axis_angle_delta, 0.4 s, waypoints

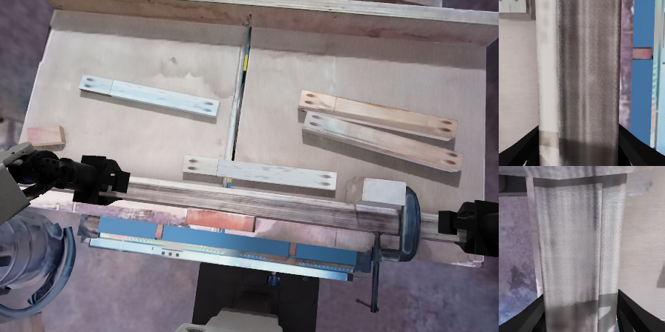R 353 -445 119, -2 17 -99, 100 -2 -2, 54. L 371 320 117, -1 -34 -94, -100 2 0, 54. Camera 294 -47 925, 19 8 -98, 11 -99 -6

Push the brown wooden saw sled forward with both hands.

right position: 1.9 0.0 -0.1; rotation: 0.35 -0.87 -0.35 1.1; gripper: 2.7
left position: 1.8 -0.1 0.0; rotation: -0.09 -0.91 0.39 0.7; gripper: 2.7
